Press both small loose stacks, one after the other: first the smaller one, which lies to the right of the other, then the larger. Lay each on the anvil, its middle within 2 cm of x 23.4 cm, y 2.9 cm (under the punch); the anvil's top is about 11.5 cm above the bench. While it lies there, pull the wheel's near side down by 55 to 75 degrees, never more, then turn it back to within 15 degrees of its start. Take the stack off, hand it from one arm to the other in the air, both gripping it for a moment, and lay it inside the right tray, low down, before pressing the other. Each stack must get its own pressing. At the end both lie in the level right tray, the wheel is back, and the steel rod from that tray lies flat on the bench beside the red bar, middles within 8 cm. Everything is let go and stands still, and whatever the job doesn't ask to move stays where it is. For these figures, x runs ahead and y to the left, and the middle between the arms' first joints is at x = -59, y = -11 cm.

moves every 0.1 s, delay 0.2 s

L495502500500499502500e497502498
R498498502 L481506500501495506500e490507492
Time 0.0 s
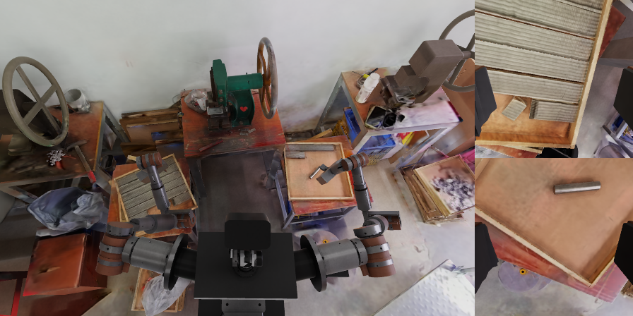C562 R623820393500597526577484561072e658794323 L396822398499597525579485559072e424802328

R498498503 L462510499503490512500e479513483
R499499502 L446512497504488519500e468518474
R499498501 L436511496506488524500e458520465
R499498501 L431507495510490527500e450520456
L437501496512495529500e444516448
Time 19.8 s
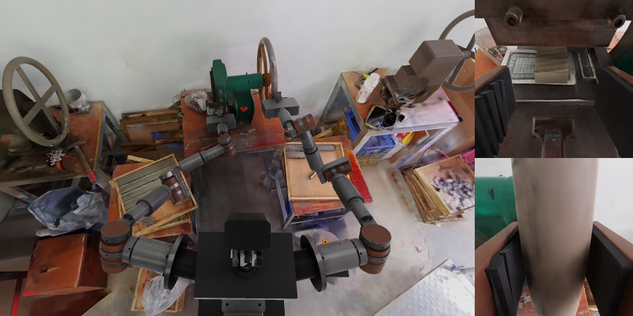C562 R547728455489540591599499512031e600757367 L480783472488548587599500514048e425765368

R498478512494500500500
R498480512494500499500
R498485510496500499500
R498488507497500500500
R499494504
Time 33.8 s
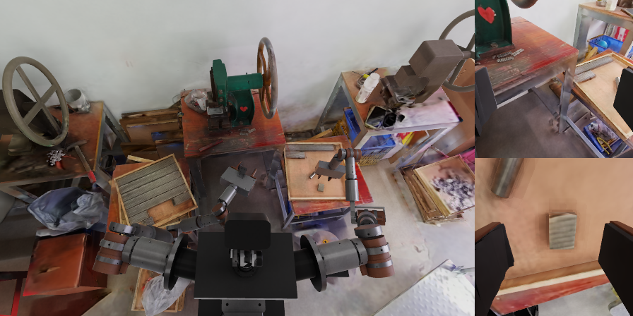C562 R633852402499600499597501474053e644797329 L516783389545536582588499452071e426808315

L433568503488481495500e465516453
L418579495487477496500e461513443
L405584484488475498500e456509434
L396583471490476500500e452501429
L389578459491476502500e450492424
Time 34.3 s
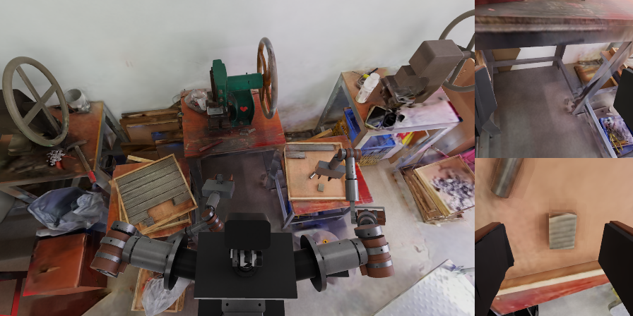C562 R633852402499600499597501474053e644797329 L481816391519549585598483488071e409814292

L387567449493477504500e451483426
L390554441496480505500e452474428
L395541438497483507500e454466433
L405527439498487508500e459462442
L418515443499491508500e463460450
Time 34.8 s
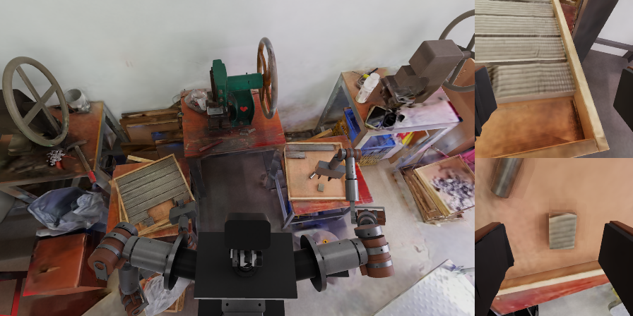C562 R633852402499600499597501474053e644797329 L422851367481559579594488532071e383807255

L429506450499493507500e469460459
L446501461499496505500e476466469
L462499471500498504500e483474479
L479498483500499503500e490485489
L493499494e497495497
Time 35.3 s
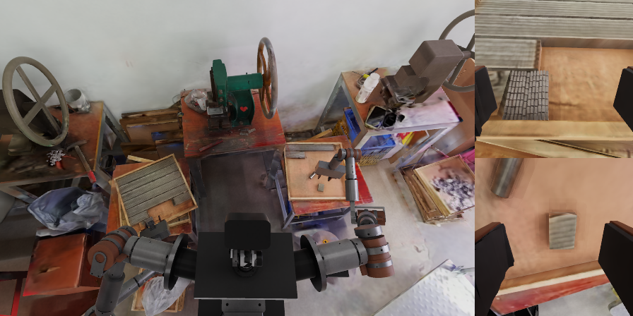C562 R633852402499600499597501474053e644797329 L384857342463556574589498545071e366789233

hold
hold
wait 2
L498504504499500499460
L496507508497499499460
L496507509497499499461
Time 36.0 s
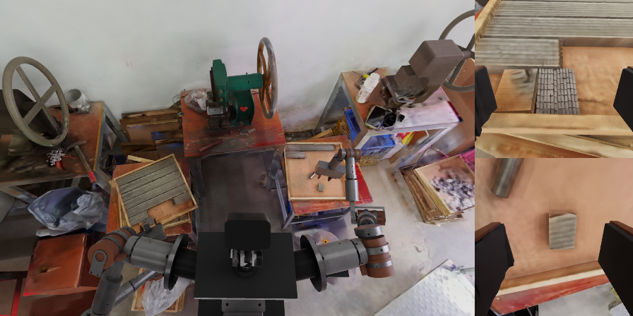C562 R633852402499600499597501474053e644797329 L380857339462556574589500546061e364785231

L496507509497499498476
L495507509497499498492
L496507510497499498500
L498506506
L500505502
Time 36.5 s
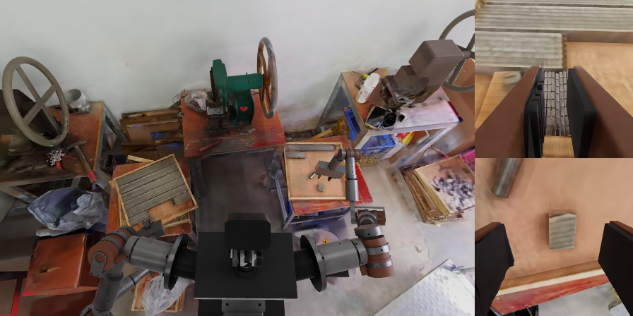C562 R633852402499600499597501474053e644797329 L378861344462561569588501547012e363788235

L500505499
L500504499
L501504498
L502504498
L504502499
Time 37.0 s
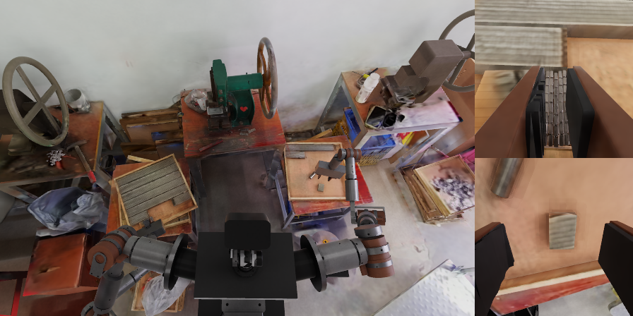C562 R633852402499600499597501474053e644797329 L377863345462562569588500547012e363790236

L506501500
L508501503
L508500504
L509500504
L509501504
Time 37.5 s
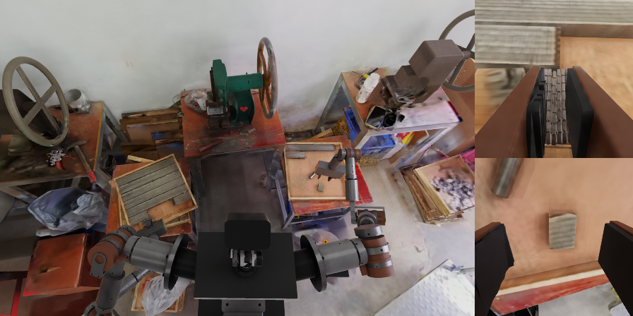C562 R633852402499600499597501474053e644797329 L379863345462561569588501548011e365791237

L509501505
L508500505
L508500504
L509501504
L509500504
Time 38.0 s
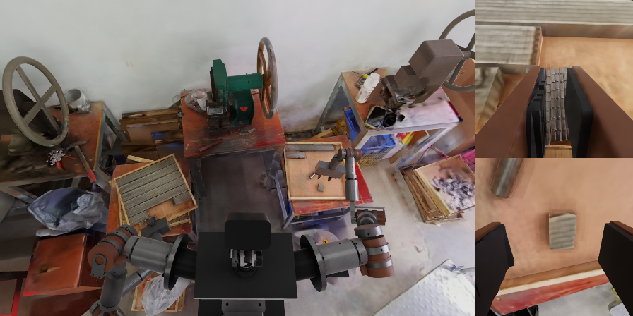C562 R633852402499600499597501474053e644797329 L384863348462561569588501548011e368794239

L508500504
L504501505
L499500505
L498500504
L498500504
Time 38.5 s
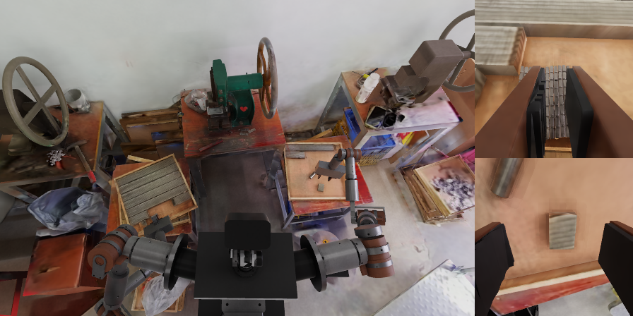C562 R633852402499600499597501474053e644797329 L387863350462561569588501548011e371796240

L497500505
L497501505
L497501504
L497500504
L497500505
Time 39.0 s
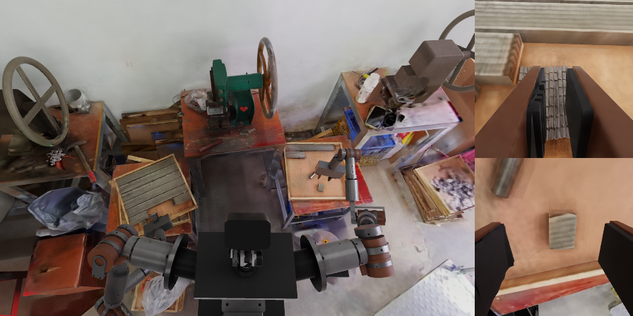C562 R633852402499600499597501474053e644797329 L386863352462562569588500547011e370797242

L498500505
L497500504
L497500504
L499495503
L500490501
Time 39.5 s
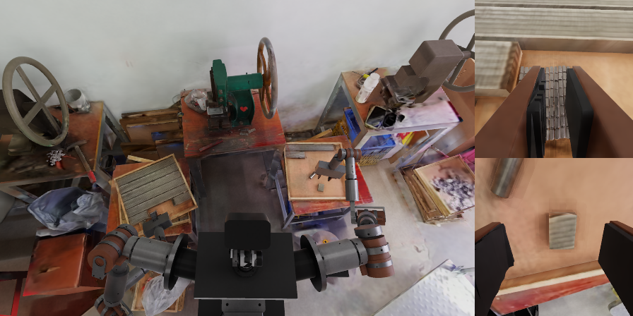C562 R633852402499600499597501474053e644797329 L385863355462562569588500547011e370797243

L506481490500500500540
L511474480500500500540
L508483487500500499527
L502494496500500499508
L500497500
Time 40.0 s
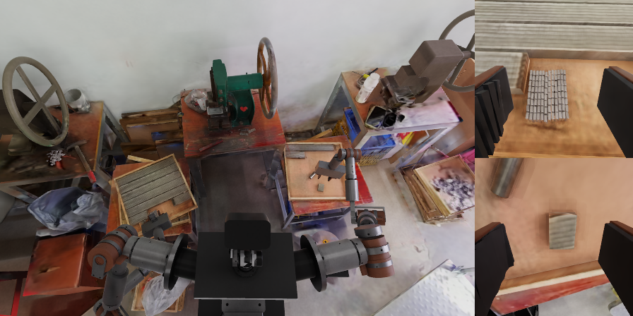C562 R633852402499600499597501474053e644797329 L387855351463562569588500547054e370796240

hold
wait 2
L497505502502499502492
L494510503505498504492
L493512503506498504500
L494512503506498504500
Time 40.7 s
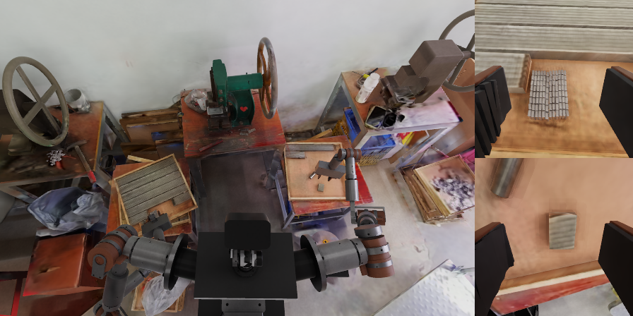C562 R633852402499600499597501474053e644797329 L386855351461559570587500548053e371795239

L495509503505499503500
L497510501
L499511500
L500510500
L500509501
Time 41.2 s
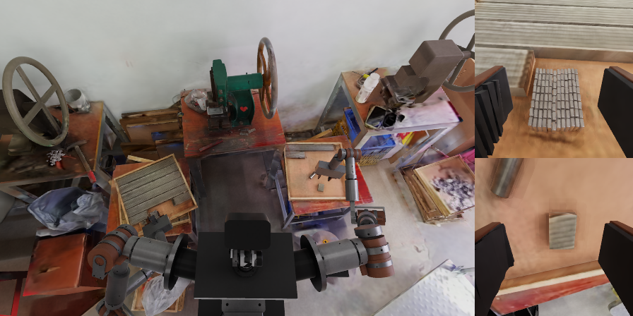C562 R633852402499600499597501474053e644797329 L384861352457552574586500551052e372797240

L500507501
L500506500
L500506500
L500503500500500500460
L500500500500500500460
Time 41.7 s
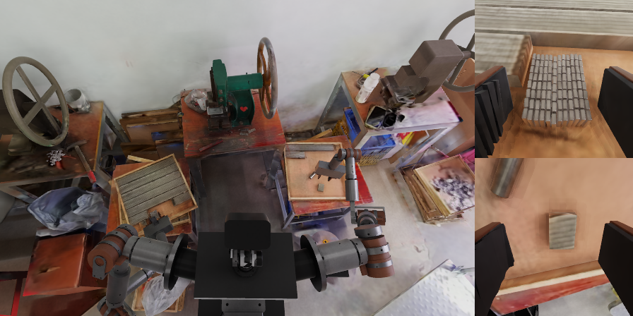C562 R633852402499600499597501474053e644797329 L384866352457552574586500550052e372798242

L500500500500499500460
L500500500500500500460
L500500500500500500460
L500486500
L500472500
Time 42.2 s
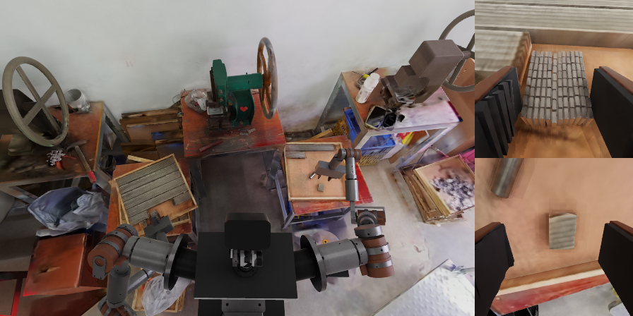C562 R633852402499600499597501474053e644797329 L384866352457552574586500551040e373798242

L500483500
L500497499
hold
hold
hold
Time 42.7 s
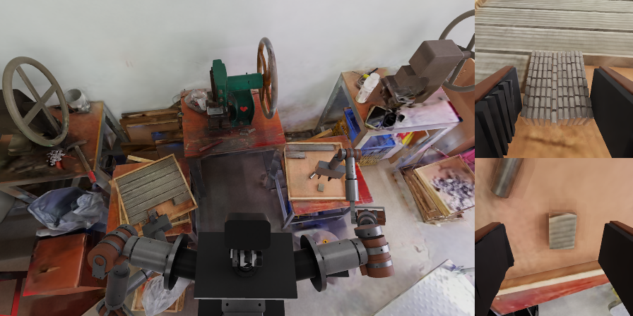C562 R633852402499600499597501474053e644797329 L384859352456552574586501551040e373797240

hold
R494491502502499500508 L507494508
R488481505504498500508 L514488516500502500490
R481471509507498499500 L522480524501503500490
R475463511509498499500 L527475530501503500490
R472459512510497500500 L531473534501503499490
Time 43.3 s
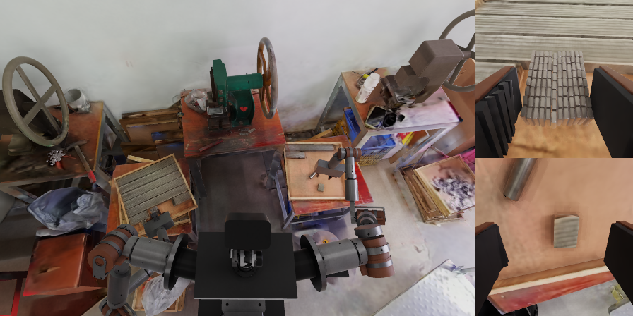C562 R630846404500600504597501476060e644797330 L388856356457552574587501549040e375799243

R472457513510496500500 L532471535501503499490
R471456513510496499500 L533470536501504500490
R471455513510497499500 L533470536501504500490
R471456513510497500500 L533471535501503499490
R471456513511496500500 L533470536501503499490
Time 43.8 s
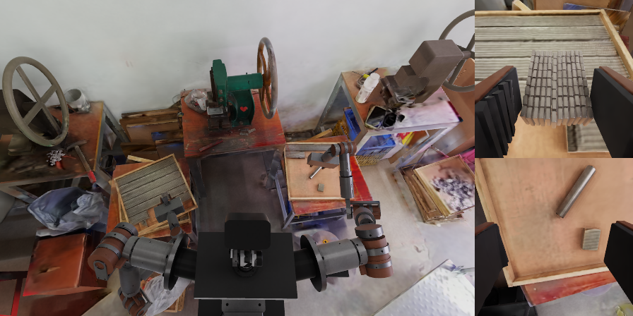C562 R615824411501598522598503482060e638795336 L405841374462551577590502543040e388808256

R471455513511496500500 L533469537501504500490e520512547
R471456513510497500500 L533470536501504500490e516510551
R471455513510497500500 L533469537502504499490
R471455512510496499500 L533469537502504499490
R471455512510496499500 L532469536501504500490
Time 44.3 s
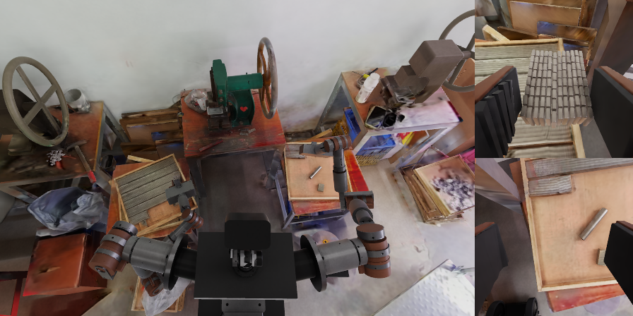C562 R600800418500592540599505489060e630789346 L423825393468550580593501537040e401815279

R470455513511497500500 L532470535501503500490e515496557
R470455513511497500500e487477520 L532469535501503500490e510493560
R471456511510496500500e488475520 L532467537501505500490
R472455512510496499500 L533468536501504500490
R471455513510497499500 L533469535501504500490e515482552
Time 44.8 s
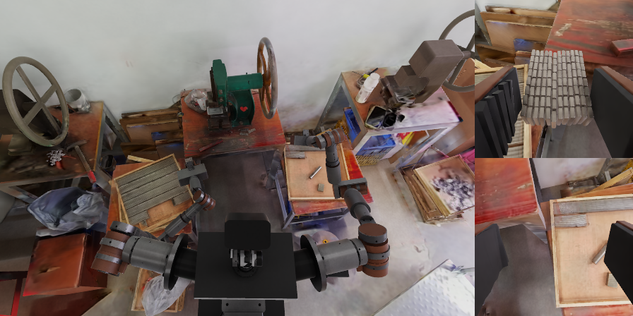C562 R584777424499583556600504496060e621778356 L441810412474550583595501530040e413813306

R470455512510497500500 L532469536501504499490e509478554
R470455511510496500500 L531469536501504500490
R470455512510496499500 L532468536502504500490
R471454512510497500500 L532468535502504500490e512469546
R471454512510497500500 L532469535501504500490e508465548
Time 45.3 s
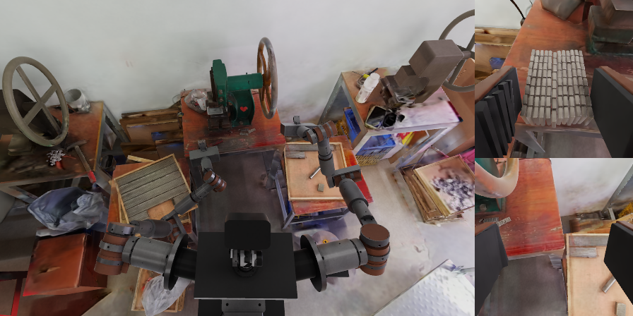C562 R569753432496571571600503503060e611766364 L459794430480549585597501522040e423802330

R470455512510496499500 L532468536501504500490
R471457511509497499500 L530469533501503500490
R473459511509497500500 L528471531500503500490e511462534
R478466509508497500500 L522476526500503500490e502465532
R484476506505498499500 L516480520
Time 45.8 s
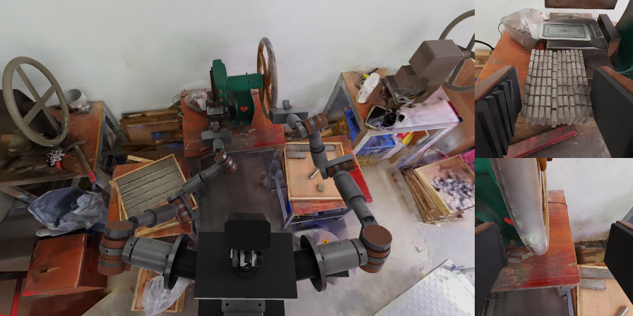C562 R553730439492557582600501509060e601753369 L476779449486548586599500515040e431786349

R492488503 L509489510
R498497500 L502497502e497496505
Le495499503
hold
hold
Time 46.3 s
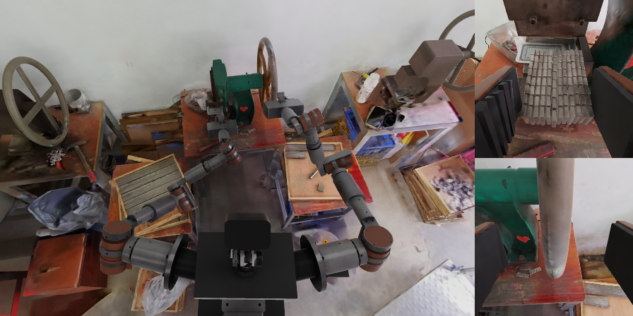C562 R548721442490551585599499512060e597747370 L482773455488548587599500513040e433776358

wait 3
R500499502 L499504505
R500499504 L499508509501501500490
R500500505500501501500 L498509510e488496508
R499499505 L497510510e487493510
R499499503 L498506507
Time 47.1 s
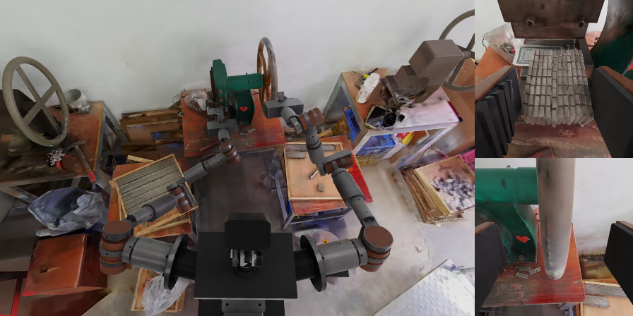C562 R548721443490551585599499512060e597747370 L482775458489548587599500513040e432776359

R500499503 L499505506
R500499505 L499508509
R500499505 L498509510e491493508
R499499505 L497509509e490492509
R499500504 L498505507
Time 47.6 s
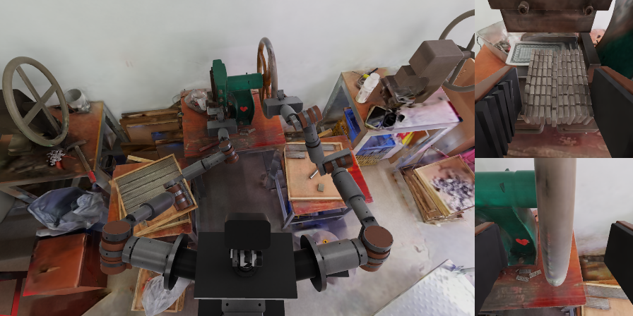C562 R547721445491551585599500511060e597746370 L482780462489548587599500512040e429774361

R500500503 L498505508
R500499504 L498506511
R499499505 L498506511
R500499503 L499503506e495493506
R500499503501500500486 L499502507e495492507
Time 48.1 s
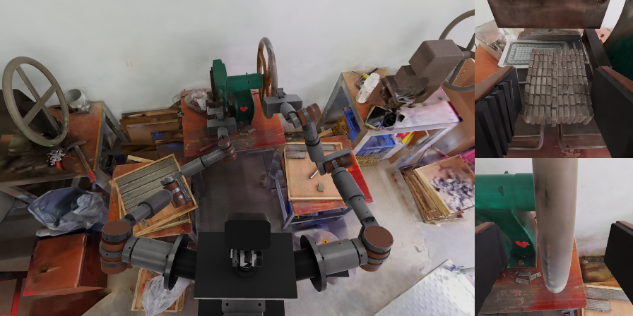C562 R547721447491551585599500511060e596746370 L481783467489547587599500512040e426771364

R499499504501500500486 L497503512
R500500505500500500495 L497504513
R500499504 L498503510
R500499504 L498502510
R499499505 L497501513
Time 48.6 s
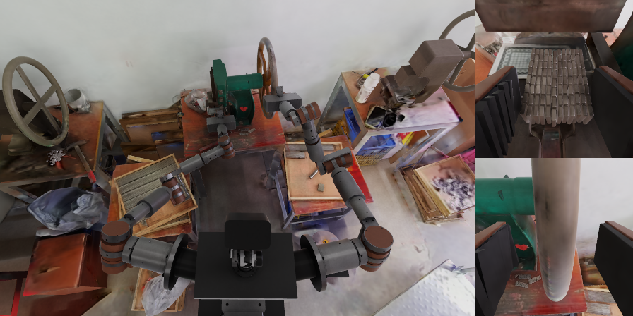C562 R547720450491551586599500511047e596745371 L480785473489547587599501512040e426767366

R499499505 L497500514
R500499505 L498500513
R500499505 L498500513
R499499505 L497501514
R500500503 L498501509e499490505
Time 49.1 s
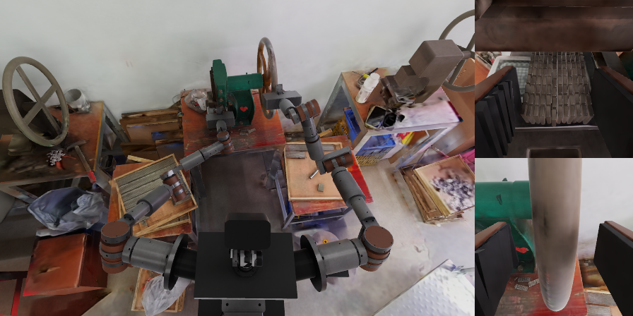C562 R547720452491551586599500511047e596744371 L479786480489547587599501513040e427763368

R500499502 L498502506e498492504
R500499503 L499504508
R500500502 L499503505500500500514
L499500501500500500513
L500499500500500500508
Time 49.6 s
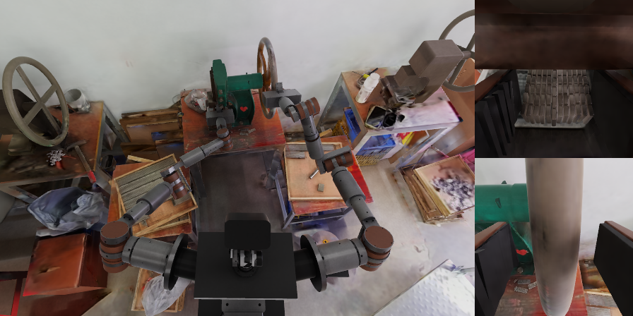C562 R547720454491551586599500511047e596744371 L478788484489548587599500513042e428759370

hold
hold
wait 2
R500499502 L501500495
R499499504 L502501490
R499499504 L502502489
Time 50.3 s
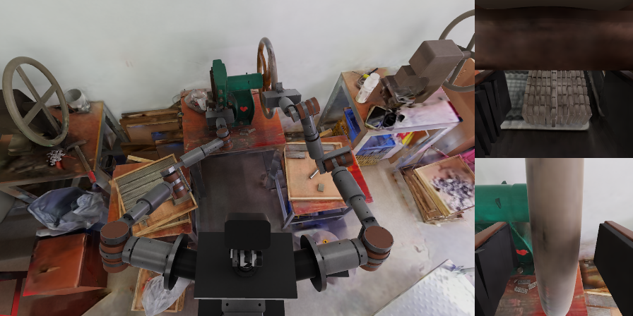C562 R547720454491551586599500511047e596743371 L478787484489548587599500513053e428760370

R500499504 L502501490
R500499503 L501502491
R500500502 L501502494
R499495507500500500493 L501497491
R498490513500500500493 L502491485
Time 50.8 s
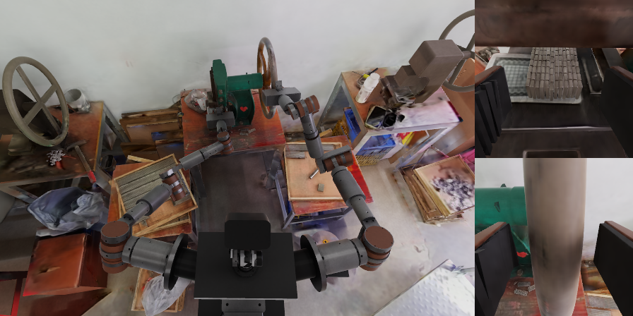C562 R546719456490551586599500511047e595742371 L479787479489547587599500513053e426763369

R498490513500500500494 L503491484
R498490512500500500495 L503492485
R500494507 L501496492
R500498501
hold
